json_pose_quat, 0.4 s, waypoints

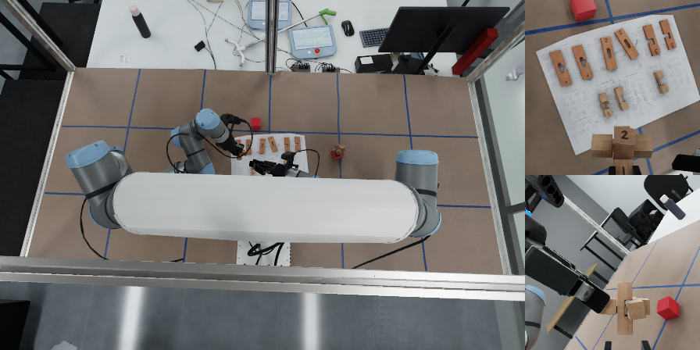R 305 59 286, 38 89 -23, 51 -42 -75, 29. L 345 138 314, -4 -26 -96, -28 -92 26, 18. Camera -181 -4 1635, 30 1 -95, 3 -100 -1
{"right": {"position": [0.305, 0.059, 0.286], "rotation": [0.529, -0.777, -0.111, -0.321], "gripper": 0.029}, "left": {"position": [0.345, 0.138, 0.314], "rotation": [0.134, 0.981, -0.144, 0.001], "gripper": 0.018}}

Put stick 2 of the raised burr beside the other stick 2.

{"right": {"position": [0.327, 0.117, 0.270], "rotation": [0.537, -0.780, -0.107, -0.302], "gripper": 0.028}, "left": {"gripper": 0.000}}
